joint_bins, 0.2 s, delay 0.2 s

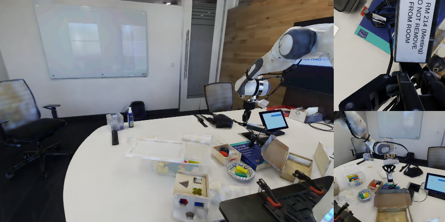R joints -9 42 -10 -96 11 136 -61, 641 -203 211, -2 1 -100, -58 82 2, 16. Camera -164 604 670, 90 -28 -35, -29 -96 2

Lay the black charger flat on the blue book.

128 135 130 125 129 138 130 0
